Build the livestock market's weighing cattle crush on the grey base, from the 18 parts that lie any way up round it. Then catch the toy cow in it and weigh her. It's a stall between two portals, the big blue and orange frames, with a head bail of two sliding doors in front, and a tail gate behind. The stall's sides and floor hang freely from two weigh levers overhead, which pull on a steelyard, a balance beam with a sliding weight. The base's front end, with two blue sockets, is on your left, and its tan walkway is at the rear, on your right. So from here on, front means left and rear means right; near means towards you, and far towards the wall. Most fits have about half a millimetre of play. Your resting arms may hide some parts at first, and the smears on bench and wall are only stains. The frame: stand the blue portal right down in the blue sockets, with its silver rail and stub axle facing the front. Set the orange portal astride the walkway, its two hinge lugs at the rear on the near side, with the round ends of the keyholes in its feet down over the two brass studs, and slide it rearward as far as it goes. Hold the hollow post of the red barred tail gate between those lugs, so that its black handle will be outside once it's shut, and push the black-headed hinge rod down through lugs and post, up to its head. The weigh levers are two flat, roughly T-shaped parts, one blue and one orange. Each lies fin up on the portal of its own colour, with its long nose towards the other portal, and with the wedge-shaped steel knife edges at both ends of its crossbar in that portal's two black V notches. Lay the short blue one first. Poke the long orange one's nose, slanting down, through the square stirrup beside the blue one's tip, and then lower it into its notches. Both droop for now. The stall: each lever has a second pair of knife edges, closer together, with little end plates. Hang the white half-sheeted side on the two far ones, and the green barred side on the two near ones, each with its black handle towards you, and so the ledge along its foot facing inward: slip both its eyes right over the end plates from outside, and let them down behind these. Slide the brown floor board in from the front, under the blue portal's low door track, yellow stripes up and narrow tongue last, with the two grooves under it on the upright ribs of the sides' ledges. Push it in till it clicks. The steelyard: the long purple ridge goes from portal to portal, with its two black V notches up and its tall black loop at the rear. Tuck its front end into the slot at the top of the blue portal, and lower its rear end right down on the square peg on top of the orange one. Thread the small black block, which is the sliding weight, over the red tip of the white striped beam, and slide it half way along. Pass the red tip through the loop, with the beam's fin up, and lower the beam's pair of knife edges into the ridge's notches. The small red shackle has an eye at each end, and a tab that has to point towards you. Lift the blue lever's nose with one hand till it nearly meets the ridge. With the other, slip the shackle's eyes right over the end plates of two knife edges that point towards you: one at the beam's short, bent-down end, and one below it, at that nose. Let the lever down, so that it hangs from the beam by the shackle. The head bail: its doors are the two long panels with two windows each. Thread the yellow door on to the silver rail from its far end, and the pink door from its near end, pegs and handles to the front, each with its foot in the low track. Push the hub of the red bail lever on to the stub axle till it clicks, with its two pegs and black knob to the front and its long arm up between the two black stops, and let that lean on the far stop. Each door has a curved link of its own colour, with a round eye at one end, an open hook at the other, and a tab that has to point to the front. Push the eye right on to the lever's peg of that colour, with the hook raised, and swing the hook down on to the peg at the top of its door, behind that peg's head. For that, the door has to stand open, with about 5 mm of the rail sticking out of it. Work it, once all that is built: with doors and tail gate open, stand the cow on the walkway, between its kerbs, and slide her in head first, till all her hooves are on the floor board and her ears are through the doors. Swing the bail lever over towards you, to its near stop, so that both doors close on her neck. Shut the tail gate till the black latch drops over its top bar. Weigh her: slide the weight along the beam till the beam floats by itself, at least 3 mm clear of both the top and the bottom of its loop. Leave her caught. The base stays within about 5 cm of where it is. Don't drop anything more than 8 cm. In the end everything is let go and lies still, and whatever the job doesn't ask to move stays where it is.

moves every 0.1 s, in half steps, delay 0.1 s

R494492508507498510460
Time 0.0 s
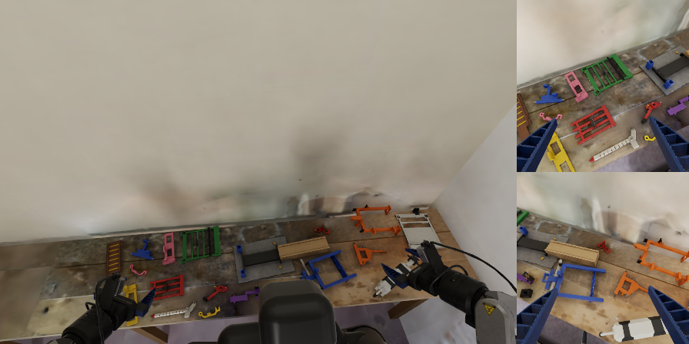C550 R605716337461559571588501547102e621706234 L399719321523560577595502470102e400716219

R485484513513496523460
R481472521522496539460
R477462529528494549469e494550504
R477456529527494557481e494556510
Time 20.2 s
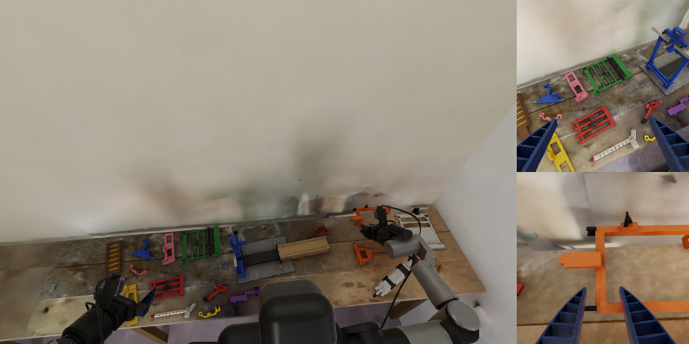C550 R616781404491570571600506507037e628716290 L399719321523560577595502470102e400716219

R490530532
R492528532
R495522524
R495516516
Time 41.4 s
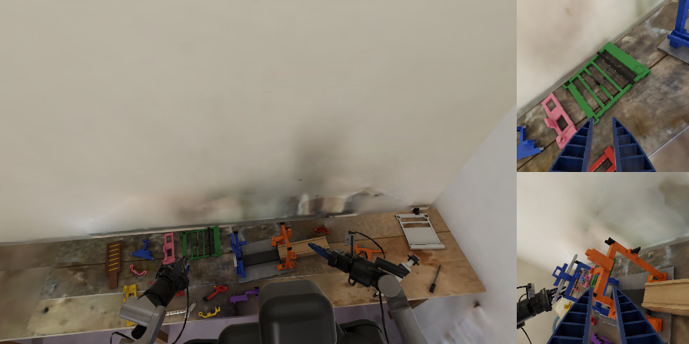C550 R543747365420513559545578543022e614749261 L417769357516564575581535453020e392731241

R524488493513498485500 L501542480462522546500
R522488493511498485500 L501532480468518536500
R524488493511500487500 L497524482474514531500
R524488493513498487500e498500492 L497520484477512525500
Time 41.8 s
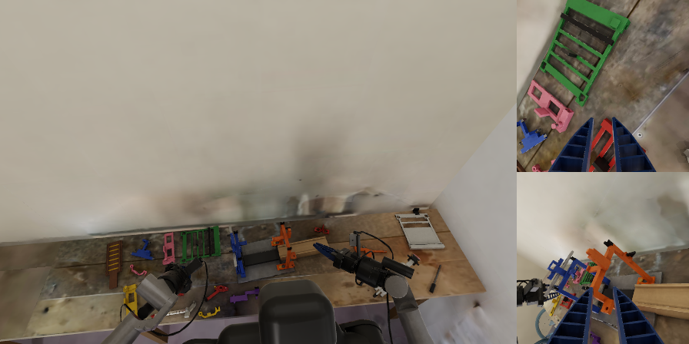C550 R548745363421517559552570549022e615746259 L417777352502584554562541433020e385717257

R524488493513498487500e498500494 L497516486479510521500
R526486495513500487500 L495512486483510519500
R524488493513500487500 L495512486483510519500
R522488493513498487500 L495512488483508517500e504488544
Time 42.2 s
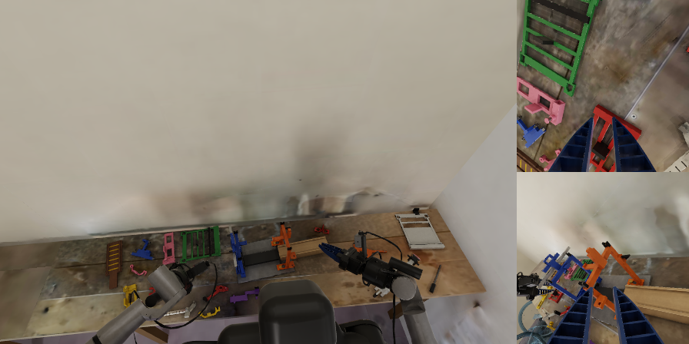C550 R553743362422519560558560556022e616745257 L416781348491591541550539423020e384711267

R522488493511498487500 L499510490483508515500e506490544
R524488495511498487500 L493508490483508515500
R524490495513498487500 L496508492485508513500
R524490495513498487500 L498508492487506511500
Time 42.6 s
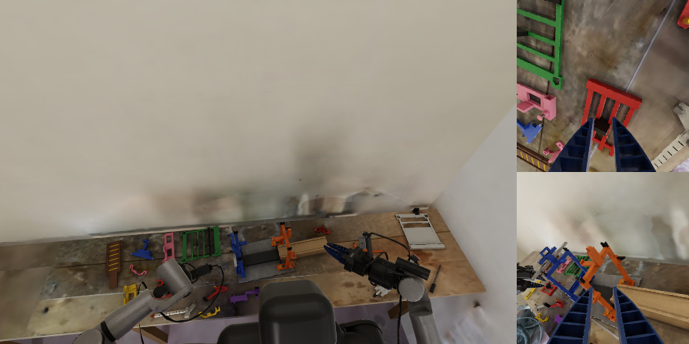C550 R557740360423522560562549562022e617744256 L415784345483594530541534415020e385711275

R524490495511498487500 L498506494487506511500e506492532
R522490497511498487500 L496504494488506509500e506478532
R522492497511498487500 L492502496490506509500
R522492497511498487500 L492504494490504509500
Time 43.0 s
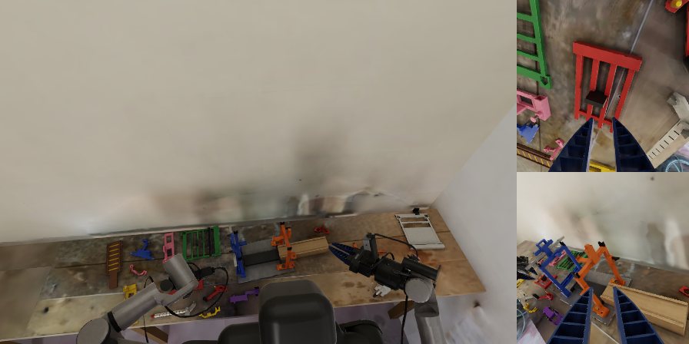C550 R561738359424524560565537567022e617743256 L414785343477595522535529411020e387710282

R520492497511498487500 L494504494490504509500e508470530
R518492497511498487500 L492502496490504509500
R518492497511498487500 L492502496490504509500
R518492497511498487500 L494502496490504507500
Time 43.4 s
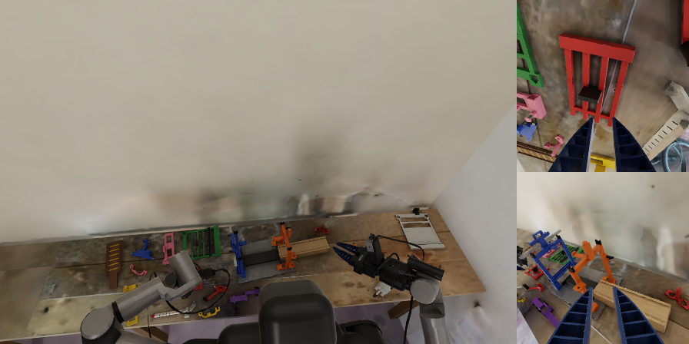C550 R565736358425527561566525571022e618741255 L413786341471595515530524408020e388706287

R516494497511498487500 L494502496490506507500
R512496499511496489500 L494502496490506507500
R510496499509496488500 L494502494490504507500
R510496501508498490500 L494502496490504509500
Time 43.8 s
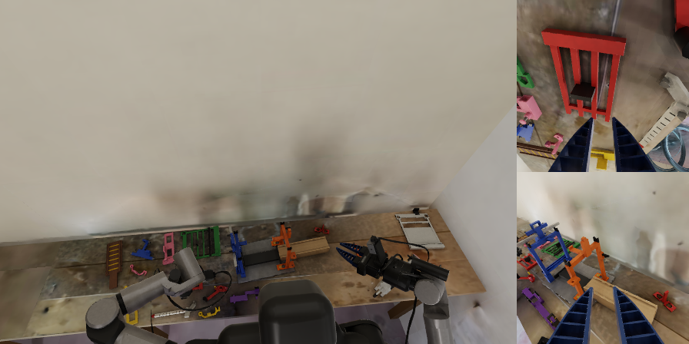C550 R567735357426529561566514574022e618741255 L411787340466594508526518405020e390703292

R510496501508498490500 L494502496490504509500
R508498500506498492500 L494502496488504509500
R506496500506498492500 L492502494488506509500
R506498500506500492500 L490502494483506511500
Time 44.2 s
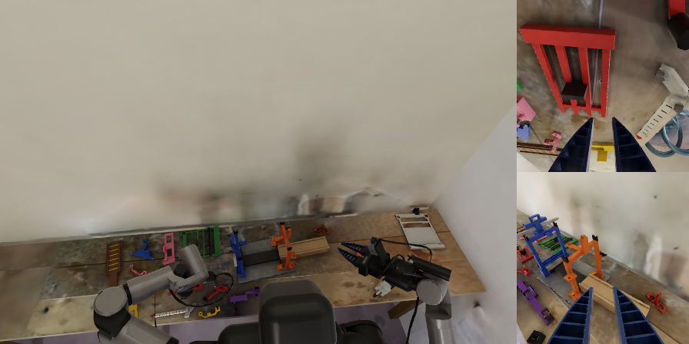C550 R568735356427531561565506576022e619740255 L410788338461592501522511403020e394699298

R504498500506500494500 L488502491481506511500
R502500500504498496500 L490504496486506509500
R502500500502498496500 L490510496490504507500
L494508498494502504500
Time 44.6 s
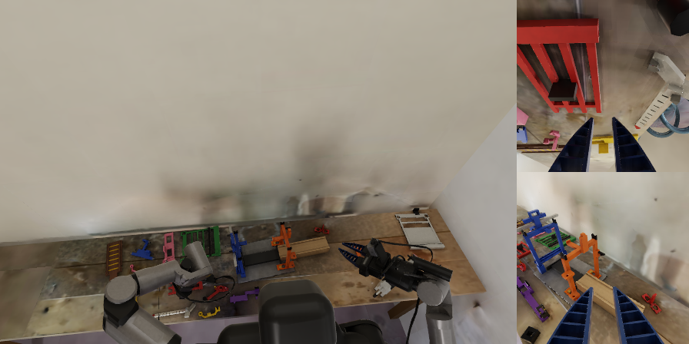C550 R569735356427531561565501576022e619740255 L408789336454589493518501402020e398696303

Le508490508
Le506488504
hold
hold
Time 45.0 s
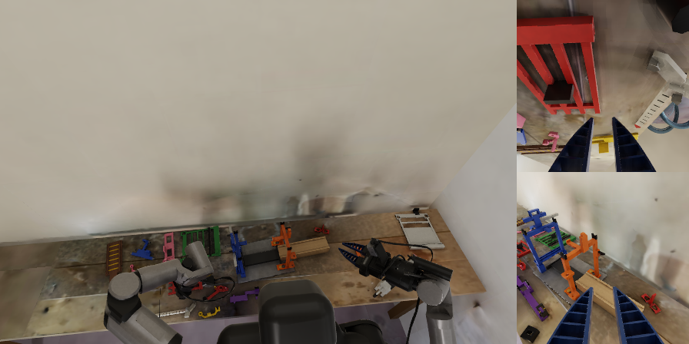C550 R569734356427532561564501576022e619740255 L407790336453588491517499401020e399695305

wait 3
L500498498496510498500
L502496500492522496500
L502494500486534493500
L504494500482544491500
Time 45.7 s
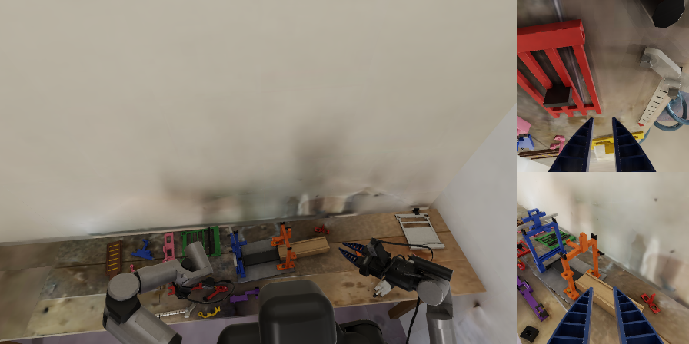C550 R569734356427532561564501576022e619740256 L408789336454589492505494400020e399695304

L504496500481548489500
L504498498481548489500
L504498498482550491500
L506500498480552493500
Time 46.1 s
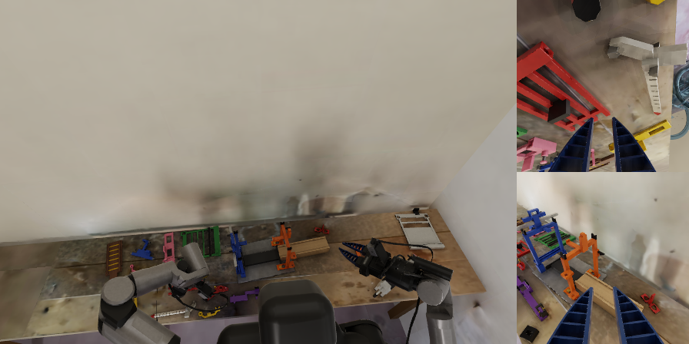C550 R569734356427532561564501576022e619740256 L409789336459591495468481407020e397693301

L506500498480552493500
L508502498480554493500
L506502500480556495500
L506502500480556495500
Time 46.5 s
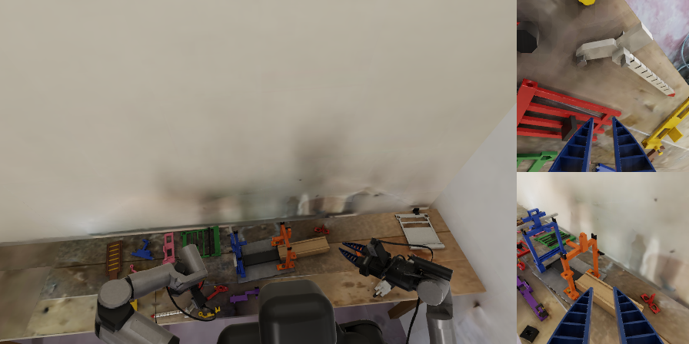C550 R569734356427532561564501576022e619740256 L411789336462592497433470432020e396692299

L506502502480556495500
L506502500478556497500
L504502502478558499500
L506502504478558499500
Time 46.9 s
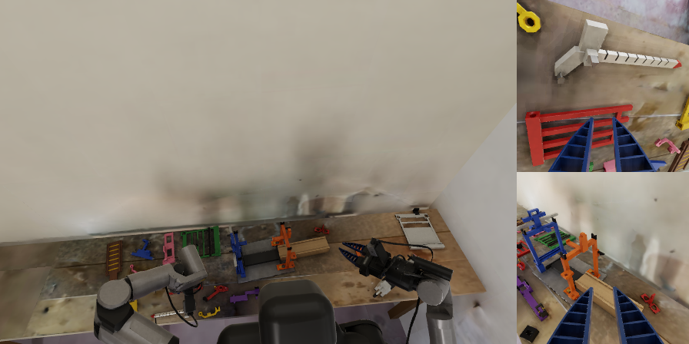C550 R569734356427532561564501576022e619740256 L412790336464593498411464473020e396692299

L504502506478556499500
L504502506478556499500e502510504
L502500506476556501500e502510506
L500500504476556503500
